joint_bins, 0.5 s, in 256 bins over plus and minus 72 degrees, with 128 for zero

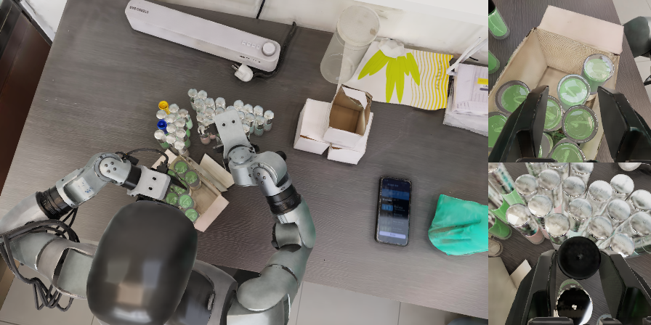R joints -60 -20 21 -4 80 79 -43, 329 -11 102, 54 33 -78, 52 -85 0, 30. L joints -21 69 -19 -34 -29 25 -61, 169 66 108, -9 -77 -63, -99 13 -1, 39. Camera 81 -98 975, 22 5 -97, 23 -97 0

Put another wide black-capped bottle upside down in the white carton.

110 108 138 129 137 129 153 33 126 119 146 161 102 117 108 146
